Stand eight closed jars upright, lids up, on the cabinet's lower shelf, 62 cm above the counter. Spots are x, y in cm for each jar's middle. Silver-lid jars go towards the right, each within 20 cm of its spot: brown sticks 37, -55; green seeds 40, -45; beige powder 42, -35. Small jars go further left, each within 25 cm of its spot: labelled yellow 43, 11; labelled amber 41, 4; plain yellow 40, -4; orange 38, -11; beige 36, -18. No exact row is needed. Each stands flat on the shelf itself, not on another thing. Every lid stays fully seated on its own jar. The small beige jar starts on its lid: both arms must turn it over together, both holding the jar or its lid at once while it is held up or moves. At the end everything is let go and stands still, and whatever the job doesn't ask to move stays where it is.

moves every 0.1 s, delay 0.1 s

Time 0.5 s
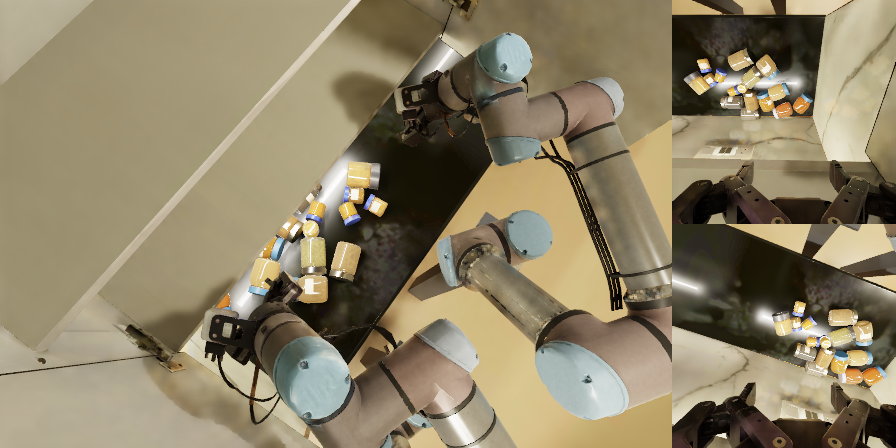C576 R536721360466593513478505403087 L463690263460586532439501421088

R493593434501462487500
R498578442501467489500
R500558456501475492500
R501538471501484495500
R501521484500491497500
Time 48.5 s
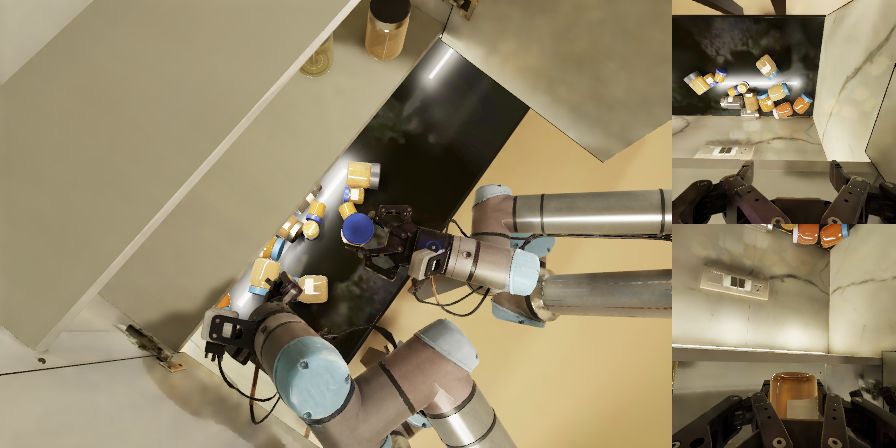C576 R505693296404512526474504403053 L463690263460586532439501421088

R413474519497504498490
R385474526496505497490
R403481522497504498490
R392488524497504498490
R390496525497504498490
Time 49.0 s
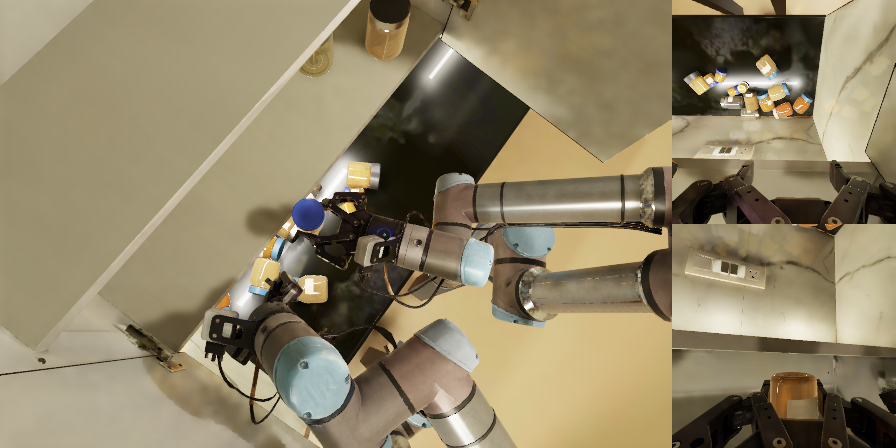C576 R479686302405515529471502404053 L463690263460586532439501421088

R392502525497504498490
R408506522498503498490
R435506516498502498490
R460505510
R479503506
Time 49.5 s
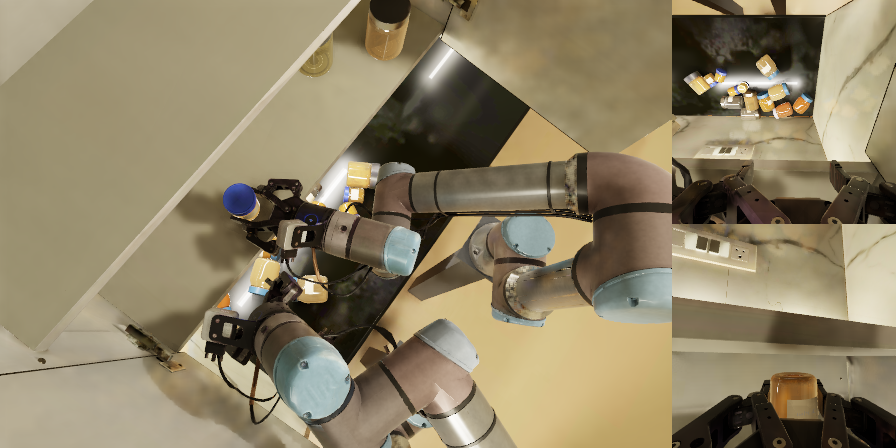C576 R452687307407517531468500405053 L463690263460586532439501421088

R490502504
R495501502
R497500502
R498500501
hold
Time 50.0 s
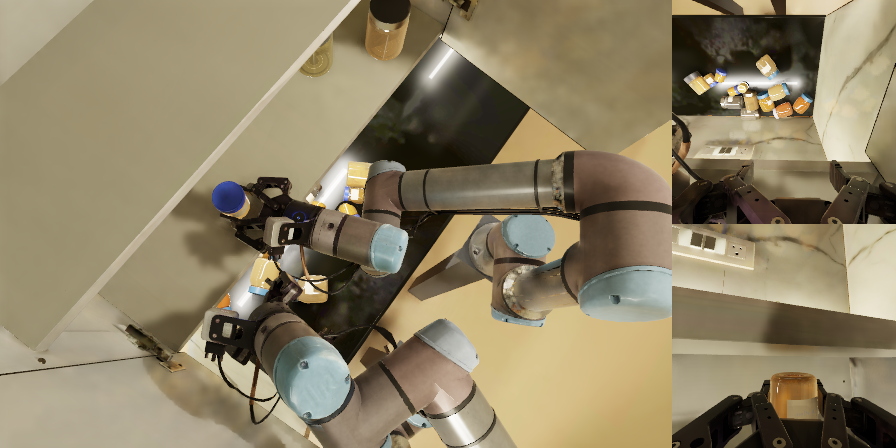C576 R450688308407518531468500405053 L463690263460586532439501421088

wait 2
R499506501
R499512501
R500515501
R500515501
R501513501
R501509501
R501507501
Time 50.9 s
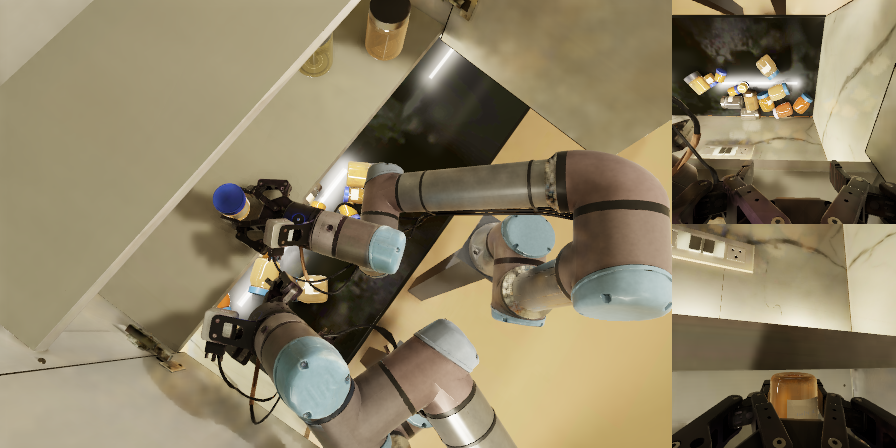C576 R450691308407518531468500405053 L463690263460586532439501421088

R500505501500501500515
R500504501500501500515
R500502501500500500515
R500502500500500500515
R505497498500500500523
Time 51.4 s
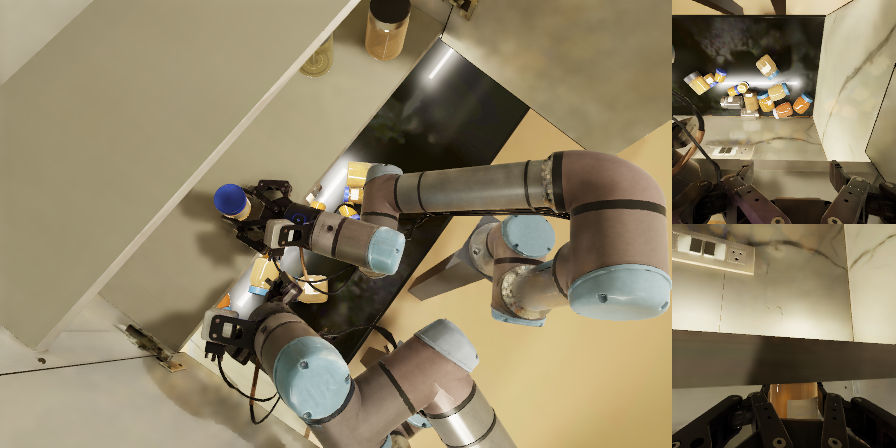C576 R450692308407518532468500405065 L463690263460586532439501421088

R509493497500500500511
R513489496500500500508
R516486494500500500508
R517485494500500500505
R518485494
